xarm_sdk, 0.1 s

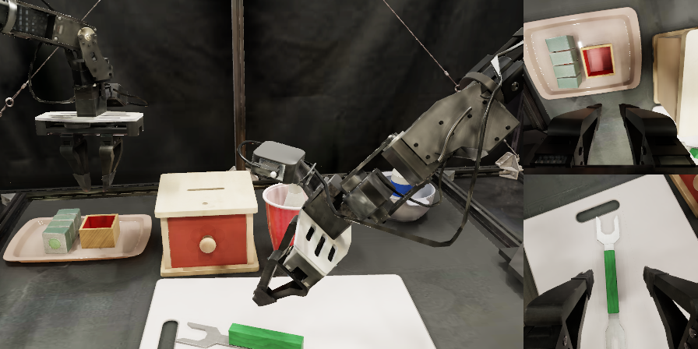R -68 5 96, 27 60 -75, 91 -42 -1, 50. L 183 237 124, -3 -1 -100, -17 -99 2, 20. Camera -585 74 441, 92 -11 -37, -12 -99 0
right.set_servo_cartesian([-67.8, 4.5, 95.9, -179.2, -41.0, 64.9])
right.set_gripper_position(681)
left.set_servo_cartesian([183.3, 236.8, 124.4, 179.0, 1.7, -9.7])
left.set_gripper_position(271)

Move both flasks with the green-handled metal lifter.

right.set_servo_cartesian([-76.8, -1.2, 85.0, -179.6, -39.6, 66.4])
right.set_gripper_position(686)
left.set_servo_cartesian([145.7, 249.0, 138.3, 179.6, 1.4, -15.4])
left.set_gripper_position(276)
